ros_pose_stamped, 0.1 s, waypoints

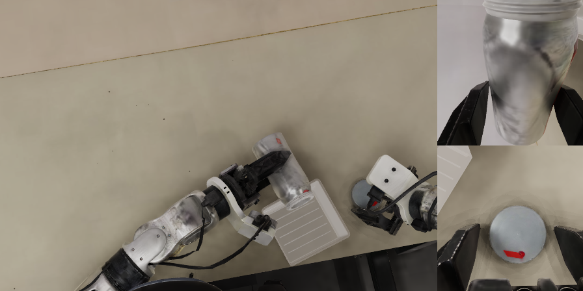R 219 -304 14, 39 43 -81, 73 -68 -1, 65. L 273 -161 83, 44 -87 -20, -10 17 -98, 50. Camera 56 -38 981, 28 -4 -96, -14 -99 0
right_pose: {position: {x: 0.2188, y: -0.3038, z: 0.0138}, orientation: {x: -0.873, y: -0.380, z: -0.279, w: 0.126}}
right_gripper: {position: 0.0649}
left_pose: {position: {x: 0.2727, y: -0.1614, z: 0.0828}, orientation: {x: -0.186, y: 0.753, z: -0.615, w: 0.143}}
left_gripper: {position: 0.0498}

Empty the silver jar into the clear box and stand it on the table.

right_pose: {position: {x: 0.2178, y: -0.3053, z: 0.0217}, orientation: {x: -0.871, y: -0.385, z: -0.277, w: 0.131}}
right_gripper: {position: 0.0663}
left_pose: {position: {x: 0.2689, y: -0.1666, z: 0.0924}, orientation: {x: -0.113, y: 0.778, z: -0.583, w: 0.204}}
left_gripper: {position: 0.0077}
